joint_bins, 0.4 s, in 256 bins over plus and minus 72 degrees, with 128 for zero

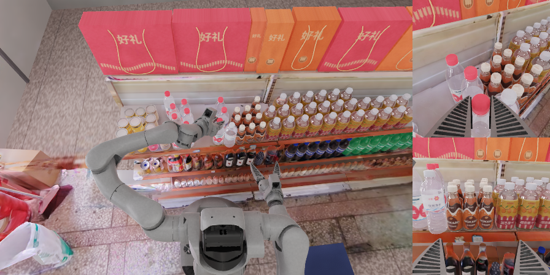R joints -144 4 9 -167 5 -23 7, 359 -249 111, 94 3 -34, 3 -100 1, 119. L joints -23 58 82 -133 -129 35 52, 547 -24 231, 62 -44 -65, -57 -82 0, 30. Camera -140 42 1267, 50 0 -87, -1 -100 -1

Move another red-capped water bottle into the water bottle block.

128 128 128 128 128 128 128 254 127 137 128 129 132 133 118 38
